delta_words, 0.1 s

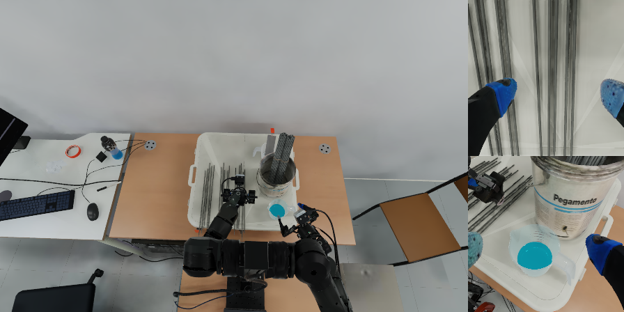R 218 1047 294, -42 40 81, 87 -7 48, 93. L 14 1181 406, 4 93 36, 100 -2 -7, 77. Camera 1240, -1 88 47, 100 1 0

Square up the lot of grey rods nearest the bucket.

L left 2 down 10 away 3 tipnear 1 ccw 1 tipleft 1 close 4
